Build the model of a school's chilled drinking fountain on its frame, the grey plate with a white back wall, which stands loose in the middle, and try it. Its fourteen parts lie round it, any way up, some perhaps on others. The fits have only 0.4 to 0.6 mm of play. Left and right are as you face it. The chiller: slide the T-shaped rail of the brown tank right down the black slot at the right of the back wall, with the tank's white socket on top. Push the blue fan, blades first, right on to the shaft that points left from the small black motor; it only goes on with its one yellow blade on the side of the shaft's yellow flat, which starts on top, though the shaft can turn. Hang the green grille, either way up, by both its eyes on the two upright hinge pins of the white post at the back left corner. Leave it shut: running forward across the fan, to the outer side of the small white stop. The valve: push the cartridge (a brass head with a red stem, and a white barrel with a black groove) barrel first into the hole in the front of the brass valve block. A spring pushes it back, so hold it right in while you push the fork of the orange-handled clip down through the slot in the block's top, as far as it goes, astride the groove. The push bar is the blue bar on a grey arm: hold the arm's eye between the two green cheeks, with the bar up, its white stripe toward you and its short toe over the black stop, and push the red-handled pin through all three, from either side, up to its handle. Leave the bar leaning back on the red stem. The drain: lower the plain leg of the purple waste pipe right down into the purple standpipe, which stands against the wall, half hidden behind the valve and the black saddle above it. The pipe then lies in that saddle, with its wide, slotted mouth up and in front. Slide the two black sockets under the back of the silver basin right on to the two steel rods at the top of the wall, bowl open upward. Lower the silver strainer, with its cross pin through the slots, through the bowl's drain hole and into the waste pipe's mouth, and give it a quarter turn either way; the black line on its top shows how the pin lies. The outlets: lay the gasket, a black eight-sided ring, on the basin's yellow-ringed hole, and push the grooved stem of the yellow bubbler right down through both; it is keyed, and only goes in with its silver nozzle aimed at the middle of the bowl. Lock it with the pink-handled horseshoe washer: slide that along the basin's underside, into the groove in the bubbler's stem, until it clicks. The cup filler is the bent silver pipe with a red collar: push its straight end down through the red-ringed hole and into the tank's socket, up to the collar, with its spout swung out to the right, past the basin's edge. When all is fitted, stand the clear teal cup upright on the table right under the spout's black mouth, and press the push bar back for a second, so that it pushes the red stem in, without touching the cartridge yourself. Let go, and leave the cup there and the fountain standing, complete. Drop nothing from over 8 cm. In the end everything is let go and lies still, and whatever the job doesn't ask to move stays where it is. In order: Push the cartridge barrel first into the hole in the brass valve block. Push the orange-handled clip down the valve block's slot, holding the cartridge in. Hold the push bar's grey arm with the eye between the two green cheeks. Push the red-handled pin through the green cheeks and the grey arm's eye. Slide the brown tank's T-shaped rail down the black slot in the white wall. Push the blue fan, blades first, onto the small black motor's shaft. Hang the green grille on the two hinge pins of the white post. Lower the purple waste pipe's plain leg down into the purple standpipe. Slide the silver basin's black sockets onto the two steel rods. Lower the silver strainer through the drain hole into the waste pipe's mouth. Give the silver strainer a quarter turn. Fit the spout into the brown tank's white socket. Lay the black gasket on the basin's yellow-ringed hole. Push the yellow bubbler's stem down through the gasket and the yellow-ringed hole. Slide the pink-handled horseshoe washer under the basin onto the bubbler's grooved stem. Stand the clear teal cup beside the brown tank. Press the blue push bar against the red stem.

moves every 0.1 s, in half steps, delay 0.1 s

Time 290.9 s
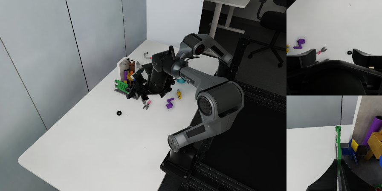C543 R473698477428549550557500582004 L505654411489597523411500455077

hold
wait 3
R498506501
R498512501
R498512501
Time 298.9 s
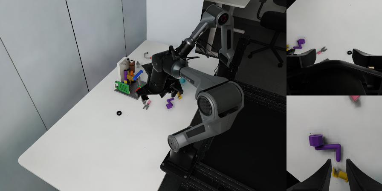C543 R535700467498600499460500592027 L505654411489597523411500455077

hold
hold
hold
hold
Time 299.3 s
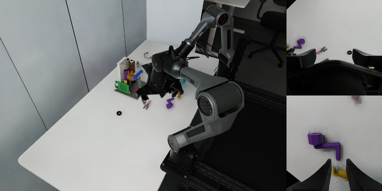C543 R536700468499600500460500592027 L505654411489597523411500455077

hold
R496516498
R496528498
R495534499497500502500
R492526498
R495522499
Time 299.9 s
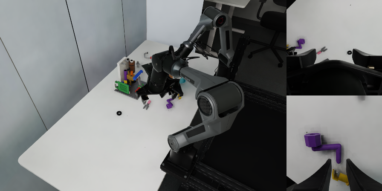C543 R536704468500600500460500592027 L505654411489597523411500455077

R500522500
R501522502
R501520502
R501518502
